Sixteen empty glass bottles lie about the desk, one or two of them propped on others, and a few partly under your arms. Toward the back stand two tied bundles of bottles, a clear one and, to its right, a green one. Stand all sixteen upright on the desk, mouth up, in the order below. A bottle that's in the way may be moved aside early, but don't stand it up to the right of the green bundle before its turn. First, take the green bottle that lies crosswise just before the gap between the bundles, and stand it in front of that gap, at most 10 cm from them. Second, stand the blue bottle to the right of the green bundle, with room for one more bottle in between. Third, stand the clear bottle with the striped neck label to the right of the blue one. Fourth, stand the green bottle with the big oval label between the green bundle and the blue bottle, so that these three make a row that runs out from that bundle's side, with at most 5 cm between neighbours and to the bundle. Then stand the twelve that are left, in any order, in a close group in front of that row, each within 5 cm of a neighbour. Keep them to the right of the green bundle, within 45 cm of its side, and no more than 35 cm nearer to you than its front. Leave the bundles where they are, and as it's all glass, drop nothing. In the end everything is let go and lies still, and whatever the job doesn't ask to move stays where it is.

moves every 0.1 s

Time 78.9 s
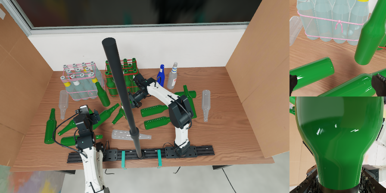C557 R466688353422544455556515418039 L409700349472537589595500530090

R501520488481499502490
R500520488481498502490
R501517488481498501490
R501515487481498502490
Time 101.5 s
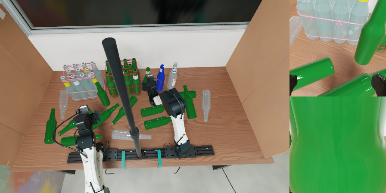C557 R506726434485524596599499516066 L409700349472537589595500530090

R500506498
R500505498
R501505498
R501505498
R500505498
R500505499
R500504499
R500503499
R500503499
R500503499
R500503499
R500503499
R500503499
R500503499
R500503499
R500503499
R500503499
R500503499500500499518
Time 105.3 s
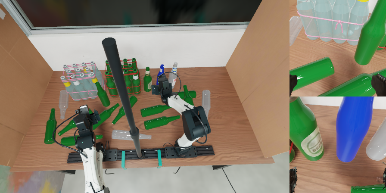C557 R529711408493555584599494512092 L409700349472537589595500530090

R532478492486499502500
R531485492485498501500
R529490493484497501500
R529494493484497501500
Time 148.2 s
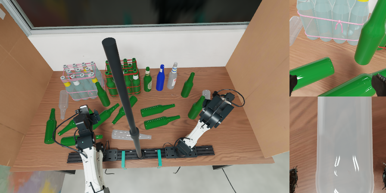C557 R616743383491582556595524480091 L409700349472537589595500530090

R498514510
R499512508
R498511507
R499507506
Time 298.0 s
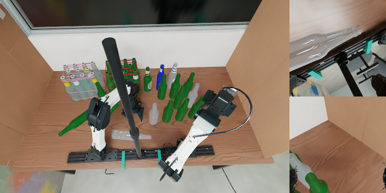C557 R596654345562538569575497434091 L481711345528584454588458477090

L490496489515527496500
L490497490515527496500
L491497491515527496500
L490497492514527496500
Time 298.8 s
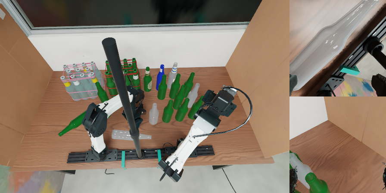C557 R596654345562538569575497434091 L476714338509592462560464428090

L492496494513528497500
L493496495512528497500
L493496496512527497500
L494496497512527497500
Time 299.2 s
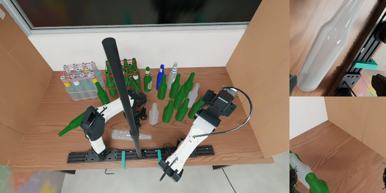C557 R596654345562538569575497434091 L475714336501595469537471412090

L494496497512527497500
L495498497510527497500
L494499498509526498500
L495498500508520499500
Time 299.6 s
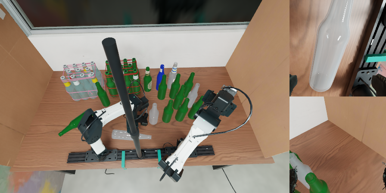C557 R596654345562538569575497434091 L474716334494597476513477404090

L496498500508520499500
L497499500508522499500
L497498500507518499500
L497496501505512498500
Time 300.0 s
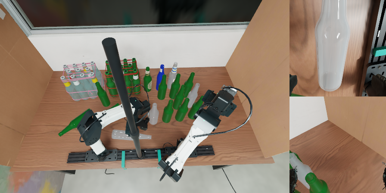C557 R596654345562538569575497434091 L474717333489598481495480402090

L498494503504506498500
L499493503504504497500
L500494502504502497500
L500494502504502497500
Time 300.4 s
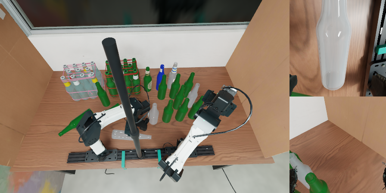C557 R596654345562538569575497434091 L473717334489598483492482402090

L500495501503501498500
L500497501
hold
hold
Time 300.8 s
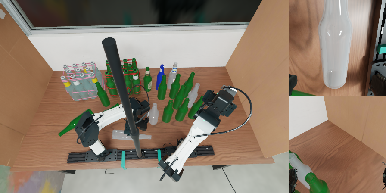C557 R596654345562538569575497434091 L473716334490598485491484402090

hold
L499514498
L497528496499500500500
L492538493497500503500
L491540492497500504500
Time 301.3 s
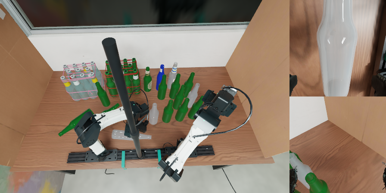C557 R596654345562538569575497434091 L473723334491599487490486402090

L494529493497500503500
L493528493496500504500
L494528495496499504500
L492529494496499505500
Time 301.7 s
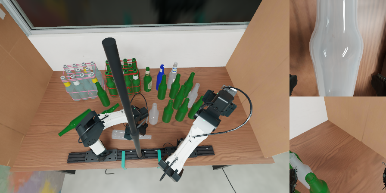C557 R596654345562538569575497434091 L471733332491599486490485402090

L493523494496499505500
L494519494496499504500
L495518496497499503500
L495517495497499503500
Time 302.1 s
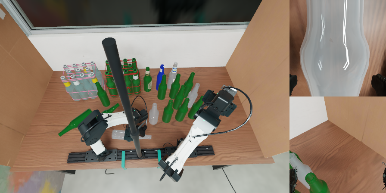C557 R596654345562538569575497434091 L471737332489598485490484402090

L495515495497499503500
L495514495497499503500
L496513496497499503500
L498511498499499501500
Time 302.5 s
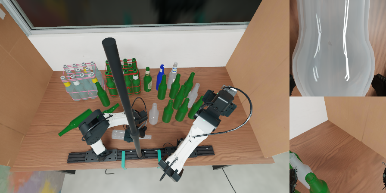C557 R596654345562538569575497434091 L470741331489598485490484402090

L501510500500499498500
L500507499
L499504498
L499502498
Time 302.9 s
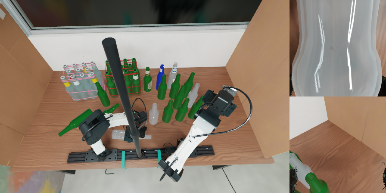C557 R596654345562538569575497434091 L470742331491599486490485402090

L499502498
L499502498
L499502498
L500502498
L500502498
L500502499
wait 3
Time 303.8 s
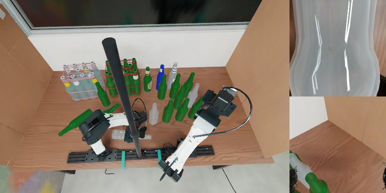C557 R596654345562538569575497434091 L470743331491599486490485402090

hold
L500501499500500501460
L500501499500500501460
L500501500500500500460
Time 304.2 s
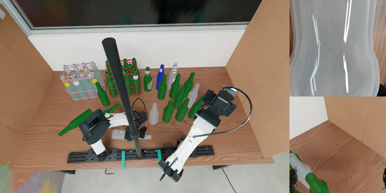C557 R596654345562538569575497434091 L470743331491598485490484402063

L499501501500500500460
L499501501500500501460
L500501500500500501460
L501493501
L501486502
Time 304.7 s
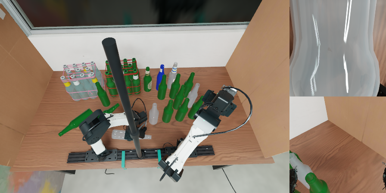C557 R596654345562538569575497434091 L470743331490598485490484402063

L504478503
L507471505
L512464510504500495490
L514458512504500493490
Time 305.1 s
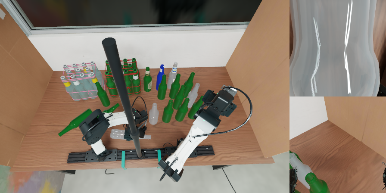C557 R596654345562538569575497434091 L469739330486597482491480402063

L514454515505500488490
L516452518506499483490
L512462515505500486490
L509473510504501490490
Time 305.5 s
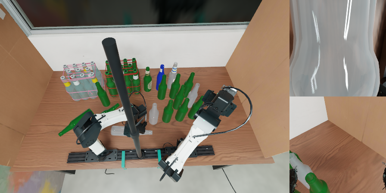C557 R596654345562538569575497434091 L472729333495599484490484402063

L507482506502501494490
L505483505502500495490
L505483506503500495490
L505483507503500495490
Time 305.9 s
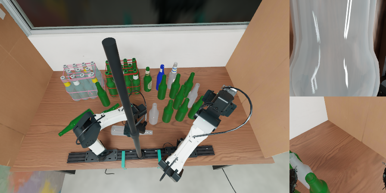C557 R596654345562538569575497434091 L472727333497599484489484402063

L505486506503500495490
L503490504502500496490
L501496501
hold
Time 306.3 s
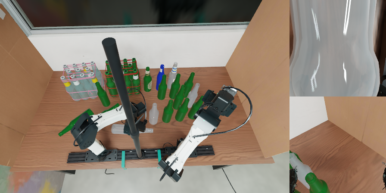C557 R596654345562538569575497434091 L473725335500599486489486402063

hold
hold
L503491506501499493490
L505483512502499487490
L508476518503499480490
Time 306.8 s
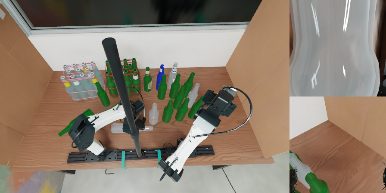C557 R596654345562538569575497434091 L472723336505599487490487401063

L512474520503500476490
L514474520502501475490
L516473520502503474490
L519473521502503473490
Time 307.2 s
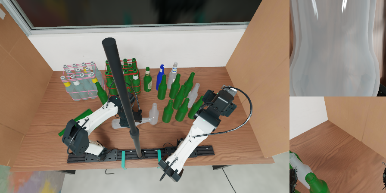C557 R596654345562538569575497434091 L473714344532595492492494401063

L520472521502503472490
L523472523502503471490
L525471525502502470490
L529473528501502471490
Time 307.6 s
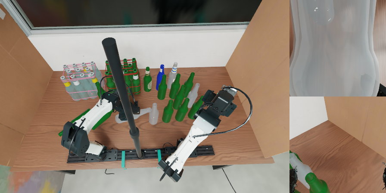C557 R596654345562538569575497434091 L476708352552585497493500400063

L531475528500502472490
L533482529498502474490
L534486528496502476490
L535488528495502477490
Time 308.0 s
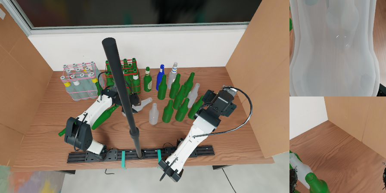C557 R596654345562538569575497434091 L484703365573569501495508400063

L536488528494501478490
L538489524493502479490
L540491520492503480490
L542492517492504481490
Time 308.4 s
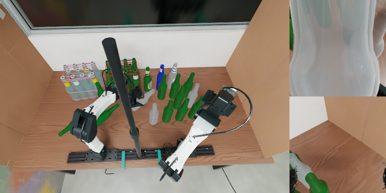C557 R596654345562538569575497434091 L492701375583556502497509401063

L544493514491504481490
L546493511491505482490
L547495508490505483490
L548497505489506483490
